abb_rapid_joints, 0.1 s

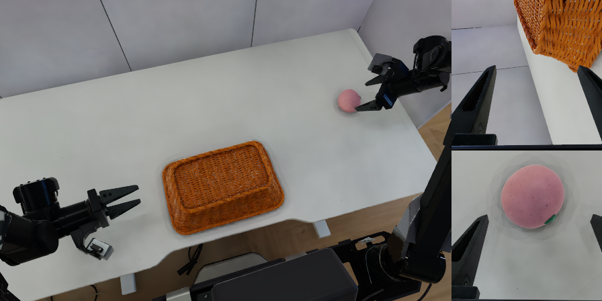R joints -30 139 -95 39 33 -73, 422 -477 56, 40 41 -82, 71 -71 0, 95. L joints 3 119 -26 -33 -76 148, 283 187 117, 18 -96 -20, -4 20 -98, 79. Camera 47 39 757, 41 -11 -91, -27 -96 0
T_ROB_R: MoveAbsJ [-30.4,138.8,-95.3,38.8,33.0,-72.9], vmax, fine, tool0;
T_ROB_R: g_MoveTo 95.5;
T_ROB_L: MoveAbsJ [3.2,119.2,-26.0,-33.0,-75.9,148.1], vmax, fine, tool0;
T_ROB_L: g_MoveTo 78.7;

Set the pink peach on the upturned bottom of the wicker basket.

T_ROB_R: MoveAbsJ [-28.8,139.9,-93.4,34.7,32.9,-71.6], vmax, fine, tool0;
T_ROB_R: g_MoveTo 96.6;
T_ROB_L: g_MoveTo 80.0;
